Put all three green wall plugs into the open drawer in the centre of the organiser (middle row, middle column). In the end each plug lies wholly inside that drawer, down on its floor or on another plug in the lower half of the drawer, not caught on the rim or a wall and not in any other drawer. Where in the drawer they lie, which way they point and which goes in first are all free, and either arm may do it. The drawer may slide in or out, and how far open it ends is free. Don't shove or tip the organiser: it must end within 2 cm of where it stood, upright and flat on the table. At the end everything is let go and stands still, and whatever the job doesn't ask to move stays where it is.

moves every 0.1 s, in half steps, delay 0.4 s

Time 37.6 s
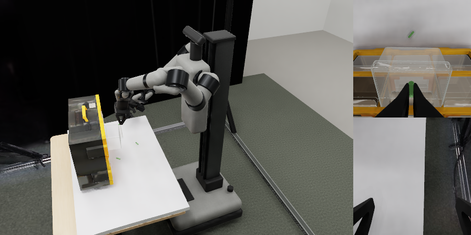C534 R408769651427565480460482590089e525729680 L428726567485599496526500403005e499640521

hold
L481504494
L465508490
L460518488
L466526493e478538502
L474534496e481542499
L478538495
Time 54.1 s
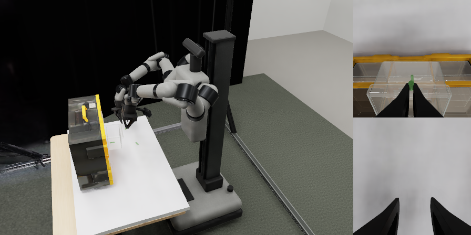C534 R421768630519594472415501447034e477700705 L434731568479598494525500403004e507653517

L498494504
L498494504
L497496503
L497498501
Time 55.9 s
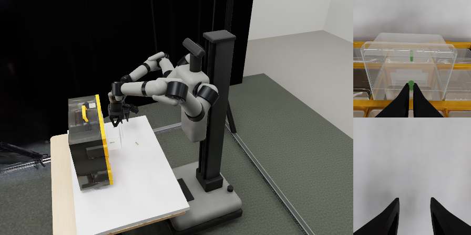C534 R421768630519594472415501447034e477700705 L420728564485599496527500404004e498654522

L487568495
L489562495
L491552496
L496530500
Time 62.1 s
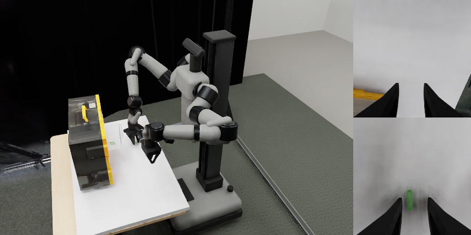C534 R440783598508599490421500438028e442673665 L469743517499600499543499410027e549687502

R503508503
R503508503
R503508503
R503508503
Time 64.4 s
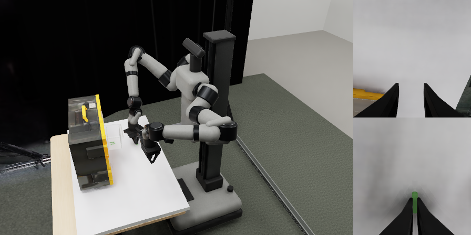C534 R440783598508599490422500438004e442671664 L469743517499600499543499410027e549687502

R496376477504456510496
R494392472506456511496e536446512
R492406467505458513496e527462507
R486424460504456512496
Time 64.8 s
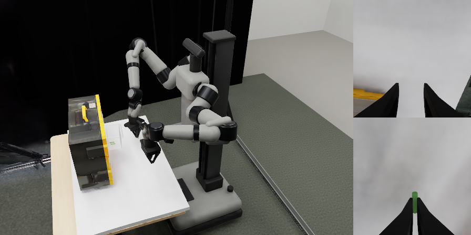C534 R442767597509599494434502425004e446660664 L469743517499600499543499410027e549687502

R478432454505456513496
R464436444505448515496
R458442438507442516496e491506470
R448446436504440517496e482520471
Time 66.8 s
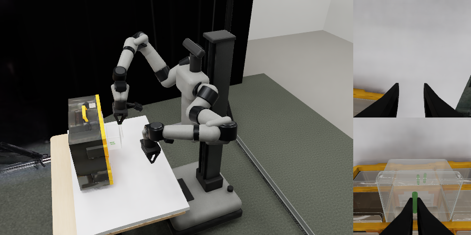C534 R426727569486599498524501403004e448649653 L469743517499600499543499410027e549687502

R464518492
R470530494e480542492
R477538493501498498496e479548494
R483542495
R485550494
R488554493
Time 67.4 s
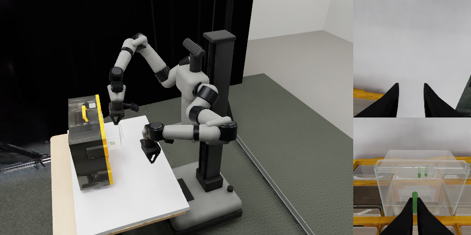C534 R421728568485599497525501403004e447651652 L469743517499600499543499410027e549687502

R489564495
R490566494
R490556494
R493546495
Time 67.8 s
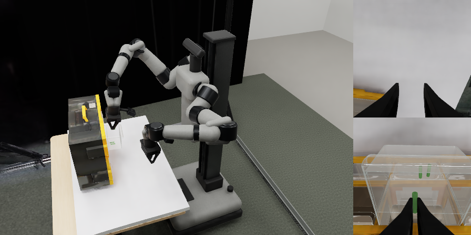C534 R417735567485599498527502404004e444658650 L469743517499600499543499410027e549687502

R495526496
R497514497
R495506496
R495506496
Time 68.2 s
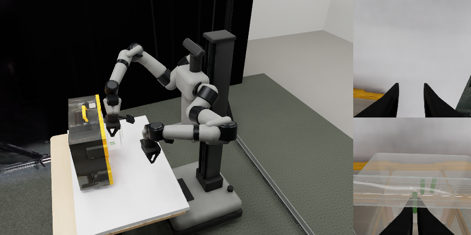C534 R415745566486599498527502404004e442663647 L469743517499600499543499410027e549687502

R497506497
R499506497
R498504499
hold
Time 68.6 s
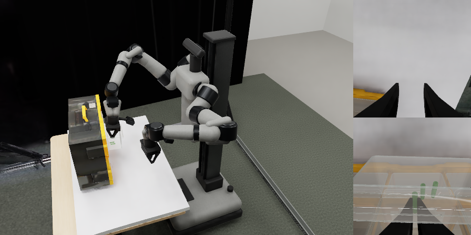C534 R415747566486599498527502404004e441664647 L469743517499600499543499410027e549687502

hold
hold
R500502500497500501530
R500502500497500501530
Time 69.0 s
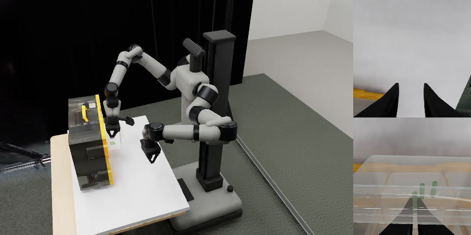C534 R415747566486599498527502404004e441664647 L469743517499600499543499410027e549687502

R500502500500500500524
R500502500500500500505
hold
hold
hold
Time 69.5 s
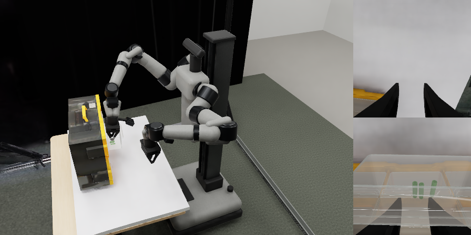C534 R414748566486599497527501404031e441664647 L469743517499600499543499410027e549687502

R504480502
R507460503
R509444504
R511434500
R512436503
R514438502
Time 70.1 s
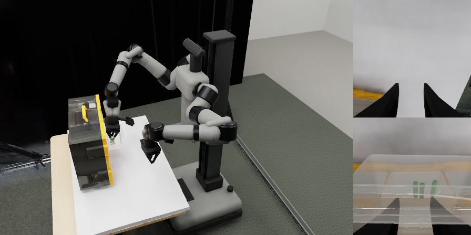C534 R415746566486599497526501403033e442663647 L469743517499600499543499410027e549687502

R520446504
R526454504
R534468507500498504500e509496525
R536472506500498506500e509500530
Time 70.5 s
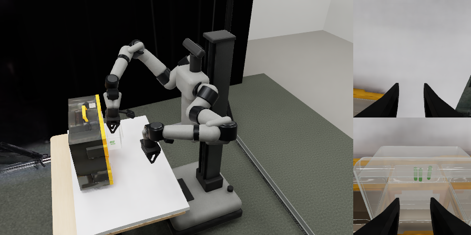C534 R416735567486599497525501403033e444658650 L469743517499600499543499410027e549687502

R542484508498500506500
R544496514500502506500
R563500515499500508500
R572496514498500510500
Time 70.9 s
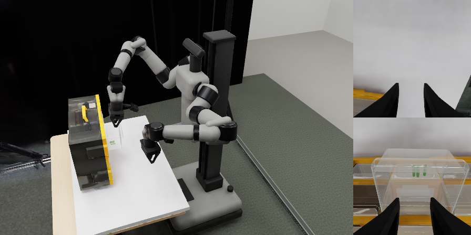C534 R422727567484599497527501404033e446655654 L469743517499600499543499410027e549687502

R564498513496500509500
R547498511497500507500
R522498505
R506498500
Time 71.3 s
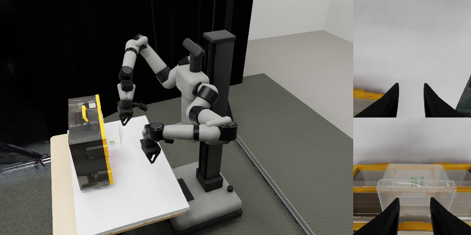C534 R433726570480598496527501404033e448654659 L469743517499600499543499410027e549687502

hold
hold
hold
hold
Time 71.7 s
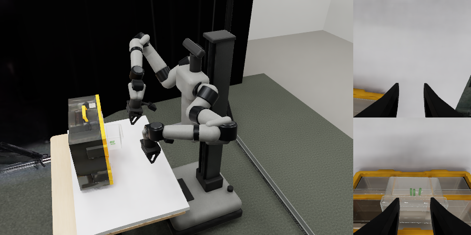C534 R441727572477597495528501404033e450653662 L469743517499600499543499410027e549687502

hold
hold
hold
hold
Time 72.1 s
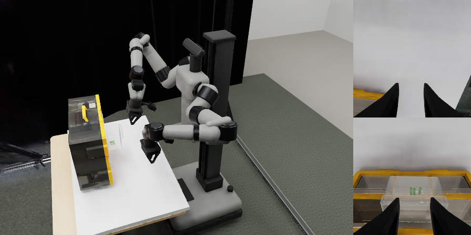C534 R441726572476597494527501404033e450653662 L469743517499600499543499410027e549687502

hold
hold
hold
hold
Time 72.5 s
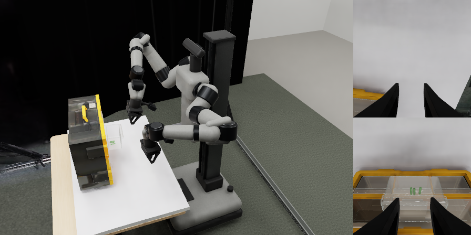C534 R441726572476597494527501404033e450653662 L469743517499600499543499410027e549687502

hold
hold
hold
hold
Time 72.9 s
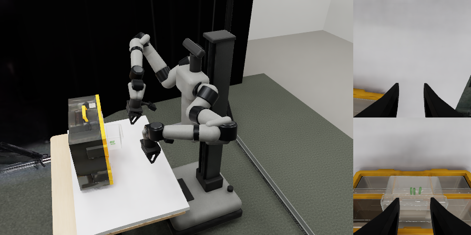C534 R441726571476597494527501404033e450653662 L469743517499600499543499410027e549687502

done
